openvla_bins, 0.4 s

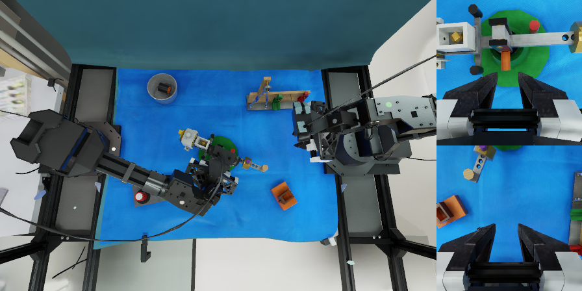R 223 -17 593, -36 23 90, -5 -97 23, 28. L -10 64 678, 12 -35 93, 91 41 4, 27. Camera 772, 2 -23 -97

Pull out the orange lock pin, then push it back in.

128 128 128 128 128 128 112 128 127 129 128 128 128 111
